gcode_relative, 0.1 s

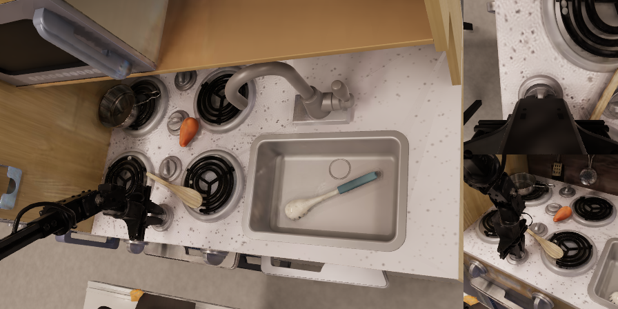R 215 45 92, 1 0 -100, 100 1 1, 11. Camera 139 -503 767, 24 49 -84, 11 -87 -48

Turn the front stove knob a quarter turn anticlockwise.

G91 G1 X0.0 Y0.7 Z0.4 A0.0 B0.0 C0.0 S24.0
